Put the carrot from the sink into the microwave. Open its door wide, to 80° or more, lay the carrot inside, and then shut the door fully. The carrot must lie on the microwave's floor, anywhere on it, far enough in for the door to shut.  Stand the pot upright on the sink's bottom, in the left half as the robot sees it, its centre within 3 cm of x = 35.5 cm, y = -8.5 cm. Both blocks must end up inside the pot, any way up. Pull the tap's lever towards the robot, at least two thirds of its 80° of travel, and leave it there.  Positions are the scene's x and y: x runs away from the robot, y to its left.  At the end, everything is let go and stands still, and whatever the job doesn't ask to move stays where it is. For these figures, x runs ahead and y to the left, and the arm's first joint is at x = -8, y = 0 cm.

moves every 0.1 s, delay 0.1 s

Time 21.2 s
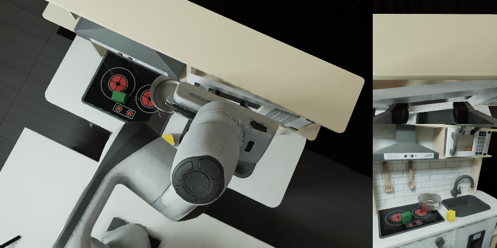C581 R523673292526579556591500459045e440631168

R501500507
R501499504
R501499504
R500500504
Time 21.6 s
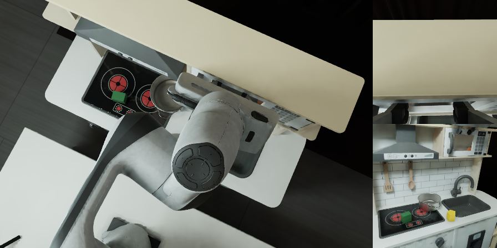C581 R524673295526578556591500458045e442630171

R500500503
R500500502
R500500502
R500500502
R500500502
R500500502
R500500502
R500500502
R500500502
R500500502
R500500502
R500500502
R500500502
R494510492499501502489
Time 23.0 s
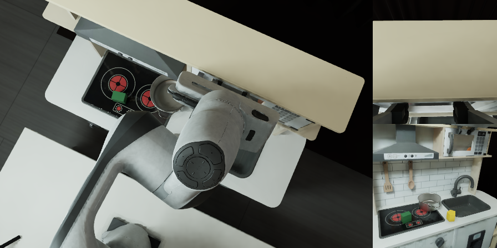C581 R524673296526578556591500458045e442630171

R489519483498501503489
R484538480497503507495
R483548484496505509507
R481558494494507512500
